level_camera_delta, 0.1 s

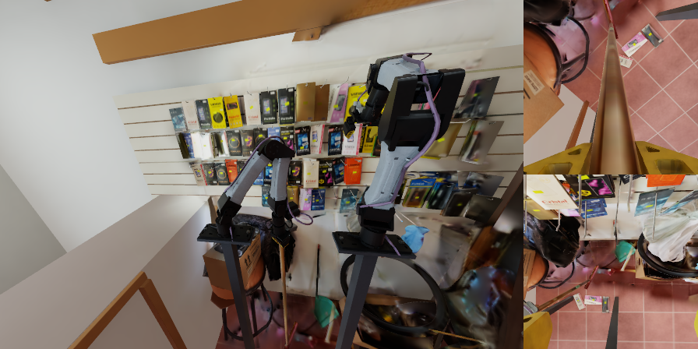R 408 101 635, 6 87 49, 99 1 -14, 82. L 53 593 557, 6 100 7, 61 2 -79, 22. Camera 672, -3 36 93, 100 7 0

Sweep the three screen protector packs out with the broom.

R500500500500500500501 L481511495491498507478
